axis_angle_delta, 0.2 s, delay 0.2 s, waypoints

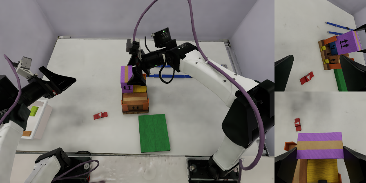R 350 44 202, -6 91 -42, 100 5 -2, 85. L 299 295 212, 85 -44 -30, -15 -74 66, 92. Camera 9 3 706, 45 1 -89, 2 -100 -1

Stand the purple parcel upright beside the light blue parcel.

right position: -0.1 0.1 -1.5; rotation: 0.87 -0.38 0.33 0.5; gripper: 7.5
left position: 0.0 -0.1 0.0; rotation: -0.16 0.94 -0.30 0.2; gripper: 9.1
